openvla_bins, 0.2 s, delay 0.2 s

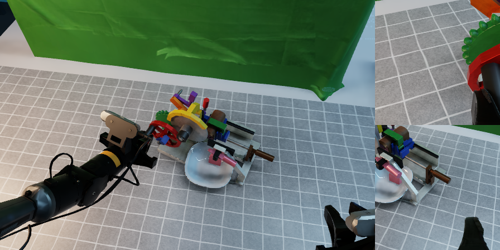R 246 139 423, -3 -39 92, 99 -11 -2, 30. L -106 32 667, 40 -33 85, 88 40 -26, 17. Camera 661, 0 -58 -82

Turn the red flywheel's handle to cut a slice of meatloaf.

128 128 128 128 128 128 77 127 130 131 128 128 128 30
